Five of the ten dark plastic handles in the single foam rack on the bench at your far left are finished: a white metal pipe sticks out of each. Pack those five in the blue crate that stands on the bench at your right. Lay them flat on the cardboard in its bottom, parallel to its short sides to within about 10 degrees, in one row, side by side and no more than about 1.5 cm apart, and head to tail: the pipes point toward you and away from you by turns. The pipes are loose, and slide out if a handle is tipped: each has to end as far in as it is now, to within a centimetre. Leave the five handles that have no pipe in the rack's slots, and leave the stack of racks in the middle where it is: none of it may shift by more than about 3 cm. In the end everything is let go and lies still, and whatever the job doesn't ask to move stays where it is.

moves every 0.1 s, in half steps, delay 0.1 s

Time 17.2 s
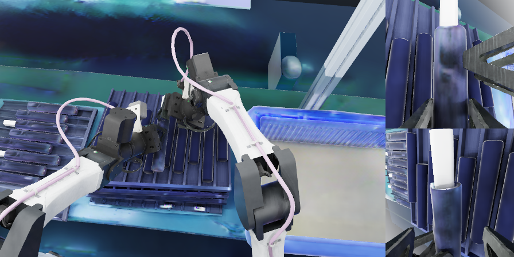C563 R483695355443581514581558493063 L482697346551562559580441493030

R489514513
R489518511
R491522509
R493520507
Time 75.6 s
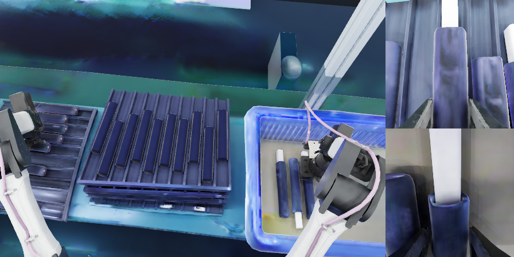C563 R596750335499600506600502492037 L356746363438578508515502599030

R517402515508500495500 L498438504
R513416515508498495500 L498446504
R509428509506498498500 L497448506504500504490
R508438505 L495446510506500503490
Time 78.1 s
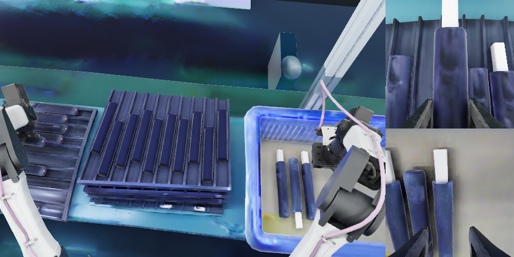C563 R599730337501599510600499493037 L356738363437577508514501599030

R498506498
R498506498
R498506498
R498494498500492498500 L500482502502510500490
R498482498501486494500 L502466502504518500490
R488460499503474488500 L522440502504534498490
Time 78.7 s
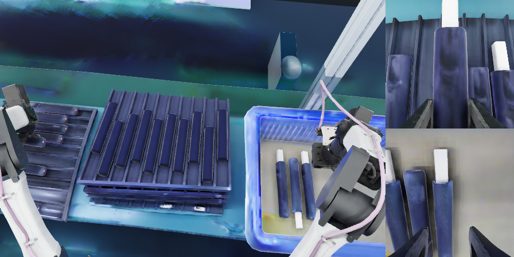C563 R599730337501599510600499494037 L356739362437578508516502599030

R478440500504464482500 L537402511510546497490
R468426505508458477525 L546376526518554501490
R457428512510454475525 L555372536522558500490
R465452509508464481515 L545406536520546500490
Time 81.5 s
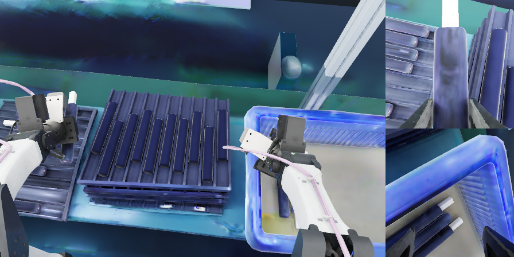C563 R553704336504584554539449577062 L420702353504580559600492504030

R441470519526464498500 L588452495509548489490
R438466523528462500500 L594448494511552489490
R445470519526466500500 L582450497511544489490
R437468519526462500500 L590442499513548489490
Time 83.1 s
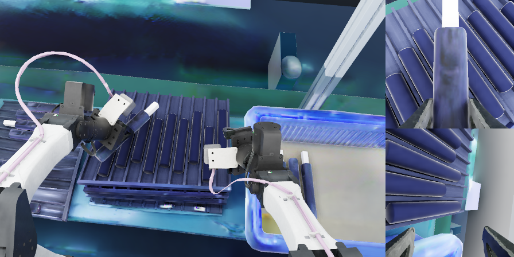C563 R522696340459562567490424564062 L463697347549580535573485433030

R430488506521460510500 L591478482501548484490
R436488505519464508500 L581478485503542484490
R440488505519466510500 L577480486503536484490
R444484507519468510500 L569480484503528484490
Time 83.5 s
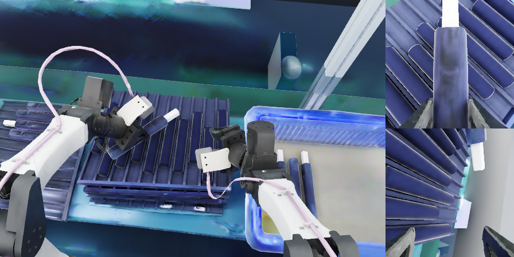C563 R515696340448558563483421558062 L471698345554580526561484422030

R448484506519470510500 L565480489503524484490
R452484506517474509500 L560478493503520486490
R458482507515478509500 L554474496503518484490
R462482507515480507500 L546472498505514484490
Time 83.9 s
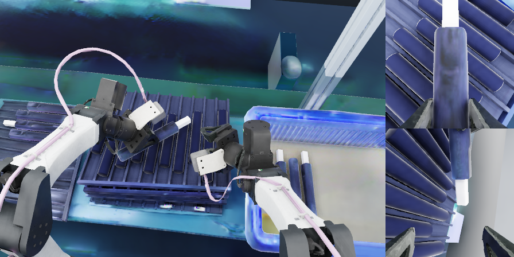C563 R510696340439553559479417552062 L478700343556580520554482418030

R467482509513482507500 L542472499505512484490
R469482511513484507500 L540474499505510484490
R469480513513484507500 L542476501505508484490
R469480511513486507500 L540478501503506486490
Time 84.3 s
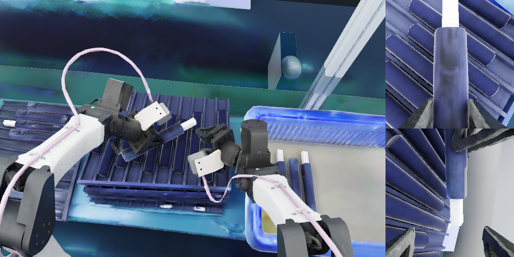C563 R507697339434550556477416549062 L481700342557580518551483416030

R473482510511488507500 L536478501503506486490
R479482510511490507500 L528478502503506486490
R483484509508492505500 L522476504503504486490
R485482511508494505500 L520476504503504486490
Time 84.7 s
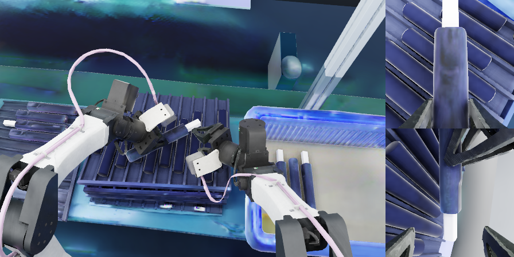C563 R505696339432549554476415547062 L483701342558580518550483415030

R487484511508496503500 L520476502503504486490
R487484511508496503500 L520476500503504486490
R489486509506496503500 L518478501501504488490
R492492505 L514480499501504490490
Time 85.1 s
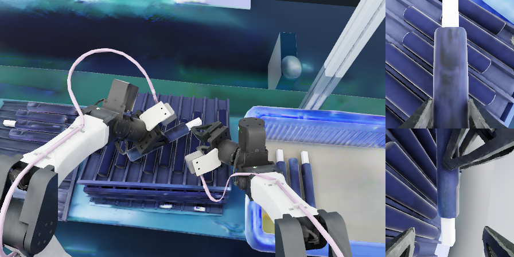C563 R504695340430547554476413544062 L484700342560578518550482415030

R496496502 L510484499501504494490
L506486501
L504488502
L500492502
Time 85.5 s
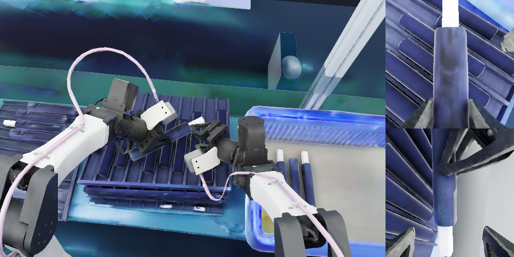C563 R503694341429545554477412542062 L486699342562576517548480415030

L500496500
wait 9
R491510507
R481516516
R470524527
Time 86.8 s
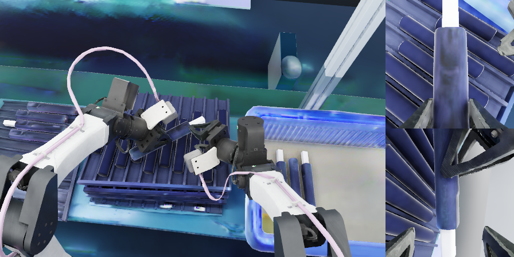C563 R501696341429546553476413544062 L486698342563576517548480415030

R471520533
R475514534506504498500
R486504527508506497500
R490500525508506499500
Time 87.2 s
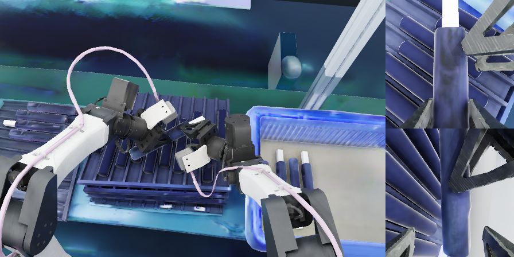C563 R496700344428547551476414545062 L486698342562576518548480414030

R492500523506506500500
R490502523504504500500
R490504523504504500500
R494502519504504500500
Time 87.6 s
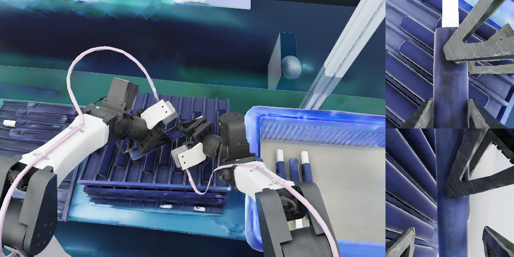C563 R494701346428546552476414544062 L486698342562576518548481414030

R495502516504504498500
R495502514504504498500
R497500514506504498500
R499500512
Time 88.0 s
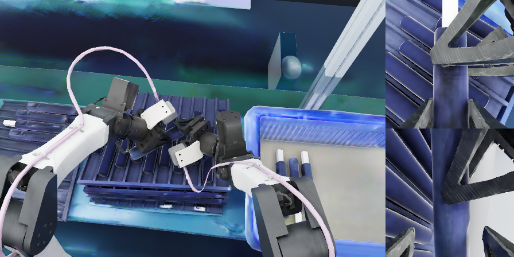C563 R492702348429546552476413544062 L486698342562576518548481414030

R503498510504504500494
R505498508504504500494
R505496508504504500490
R503498508504502500493
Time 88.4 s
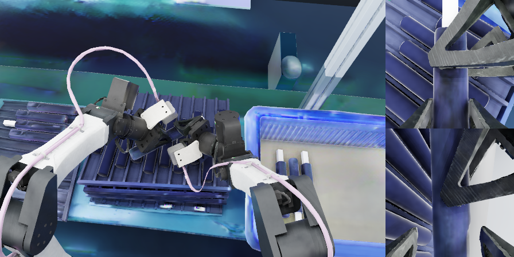C563 R492702348429546553476413544055 L486698342562576518548481414030

R502500506502502500490
R504500504502502498493
R502500502500502498460
R502498502500500500460
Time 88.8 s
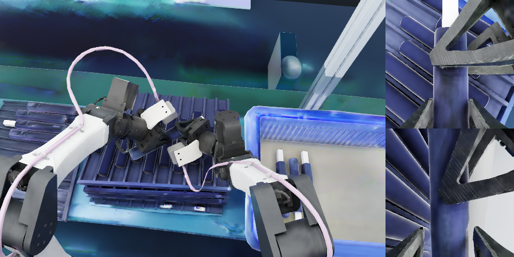C563 R493702349429546554476413543038 L486698342562576518548481414031

R502500498500500500470
R502500498500500500470
R502500498500500500470
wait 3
L500498500500500498516
L500498500500500498516
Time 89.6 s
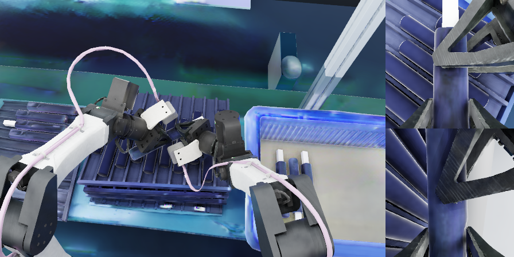C563 R493702349429545554476413542031 L486698342562576518548481414031

L500498500500500498515
L500498498
L492488497
L483480493
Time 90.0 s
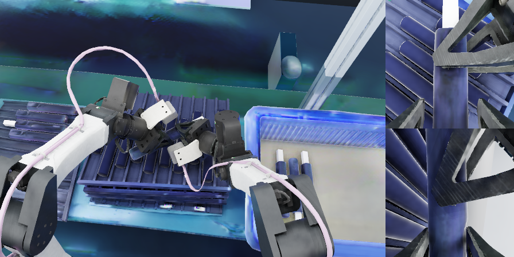C563 R493702349430546554476413543031 L486698342562576518548481414046

L461466493
L439460493
R514494495498506498490 L422470500496492500500
R529490492494514497490 L416486503494486502500
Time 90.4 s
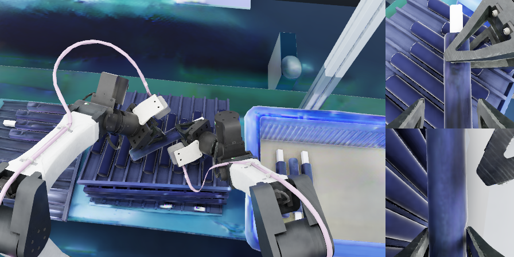C563 R493702349430546554476413543031 L478690344563574522550483415046

R555484483487528493490 L416504503492474503500
R575472480485538493490 L416514507492464503500
R563476487488534495490 L440520501492470503500
R569486486484536495490 L438528507492464503500
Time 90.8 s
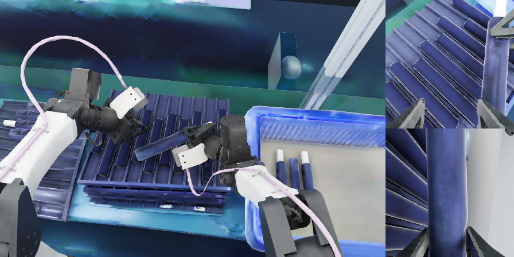C563 R501699345439551560479416550031 L467688346560574531560484422046

R577496482478540496490 L431532516492458505500
R565502481480534496490 L437532513492462505500
R573496480480538496490 L429530518494458504500
R576496478478540498490 L425530520496454504500
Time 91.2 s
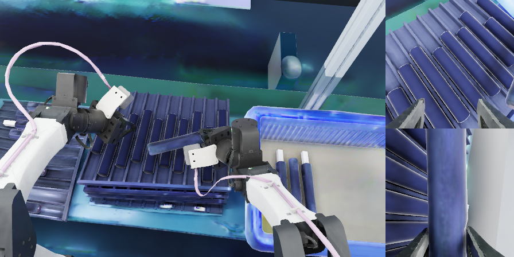C563 R510698343450557565486421559031 L459690349554575539572484433046

R564500479482534497490 L437530515496462504500
R572500476480538500490 L429534518496456504500
R576502474478540500490 L426534522496454504500
R562504477480534500490 L435532515496460504500
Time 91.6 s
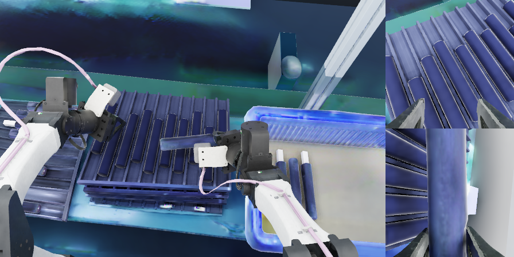C563 R520697339462564567496426568031 L451692352545575548583484447046

R570502476480538500490 L427534520496456504500
R574506472478540502490 L424536522497452506500
R560502477482532503490 L435536515496460504500
R570502476482536503490 L427540516494456504500
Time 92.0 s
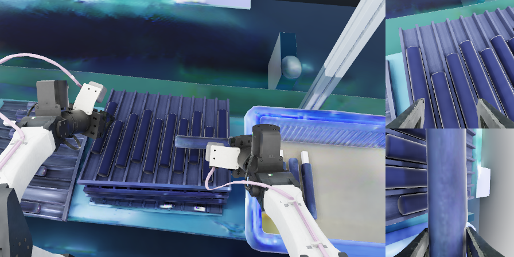C563 R531697336475570567509433574031 L442693356534575557592486463046

R574504472480538504490 L421548519494452504500
R560500477484532503490 L433546514492458505500
R566500476484536505490 L427556514492454505500
R570500476485538507490 L421564515490450505500
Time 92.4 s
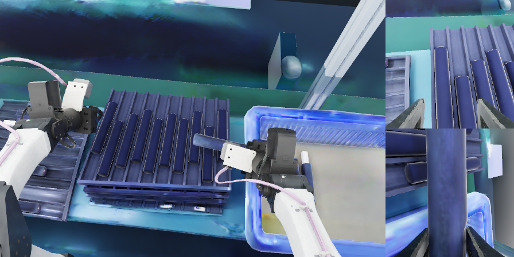C563 R540699332484576563522440577031 L434694360523574563597488479046

R557496483488532505490 L431562510490458503500
R565496483489536507490 L423564510490454503489
R569496482487538507490 L419564513492450505489
R555492487491530507490 L432558508492458505493
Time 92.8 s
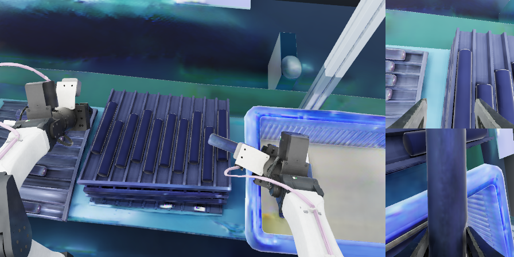C563 R549702328492581558538448577031 L425698364510575566599488498035

R565496487491534507490 L427560510490454505500
R567504484489536509490 L419560511492450505500
R555502487491530509490 L429554510492458503500
R563508487489534511490 L421550515494452504500
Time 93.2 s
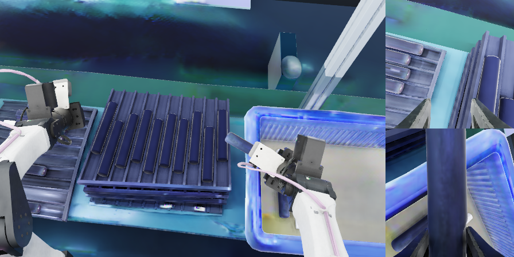C563 R560703325500584555553454571031 L417705366498577564598489516035

R565516485485538513490 L417544521497448506500
R551514488487530511490 L429536518499456506500
R559518485487534513490 L423546514497454506500
R561522483489536515490 L415552513494448504500
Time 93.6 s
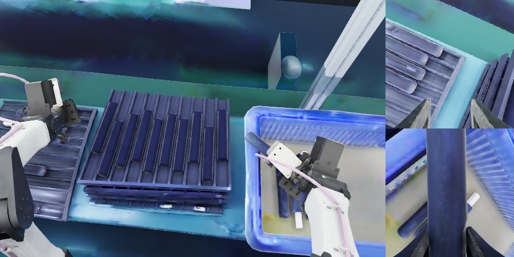C563 R568706322503587549566461564031 L409708369486577563594490533035

R549516488491530513490 L427546512496456504500
R557522485491534515490 L422552508495452506500
R559524485491534517490 L420554505495448506500
R548520492493528513490 L430548506495456506500
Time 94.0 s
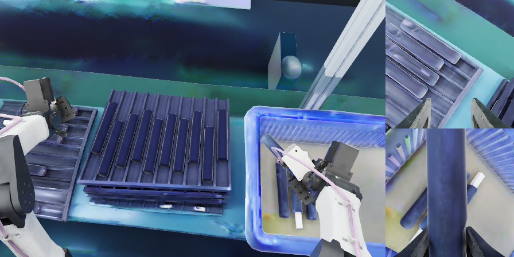C563 R576709319506589544578468554031 L401712373476577559587491548035

R553526488493532517490 L424556502492452505500
R553530490494534519490 L418560499492448505500
R544524494495528516490 L429554496490456505500
R549530490495532516490 L427566488488452505500
